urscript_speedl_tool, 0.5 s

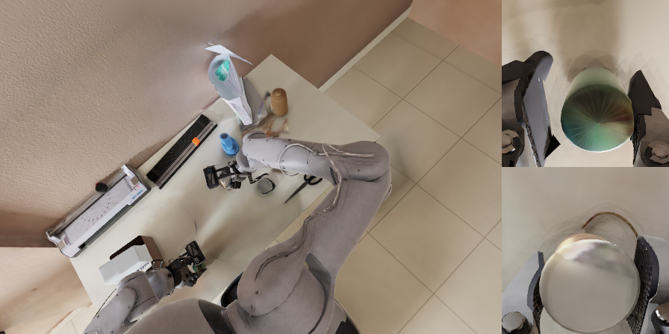R -223 863 242, -59 79 -18, -29 0 96, 44. L -316 881 -51, 35 90 26, 59 0 -80, 37. Camera 903, -14 94 32, 99 15 0

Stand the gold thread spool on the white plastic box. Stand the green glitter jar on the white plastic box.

speedl(in_tool([0.000, 0.000, 0.000, 0.00, 0.00, 0.00]), a=5) # right
rq_move(255) # right
speedl(in_tool([0.067, 0.000, -0.141, 0.00, 0.00, 0.00]), a=5) # left
rq_move(255) # left
